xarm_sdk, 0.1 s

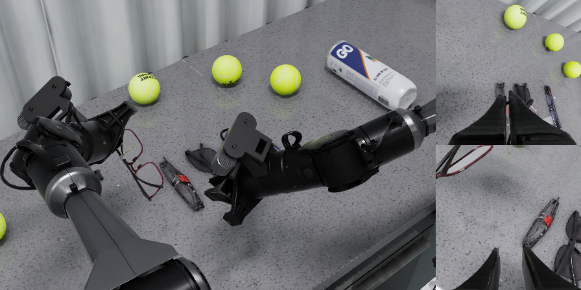R 269 46 125, 71 27 -65, 48 -86 16, 19. L 419 135 176, 54 -59 -60, -20 -78 59, 2. Camera -174 404 724, 58 -47 -67, -63 -78 0
right.set_servo_cartesian([268.6, 46.3, 124.9, 165.9, -48.1, 39.8])
right.set_gripper_position(159)
left.set_servo_cartesian([419.3, 135.2, 175.7, 135.7, -32.7, 13.8])
left.set_gripper_position(20)

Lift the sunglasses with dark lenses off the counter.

right.set_servo_cartesian([280.6, 14.2, 101.2, 169.5, -48.0, 26.6])
right.set_gripper_position(151)
left.set_servo_cartesian([449.9, 141.5, 151.5, 149.1, -37.0, 10.5])
left.set_gripper_position(0)
